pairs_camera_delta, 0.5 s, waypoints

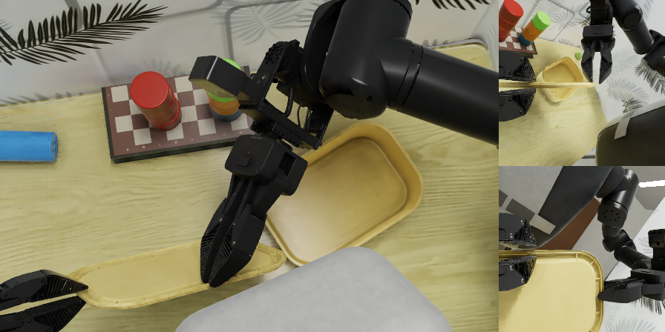R -41 122 789, -43 89 -15, -52 -11 85, 13. L -194 145 796, 83 -14 54, 6 98 16, 7. Camera 1119, 0 -20 -98

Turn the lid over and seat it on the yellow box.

R: position x=+1 y=-28 z=-6 rotation rx=-0.2 ry=+0.0 rz=-0.1 grip=+2 | L: position x=+0 y=+0 z=+0 rotation rx=+0.0 ry=+0.0 rz=-0.1 grip=-7
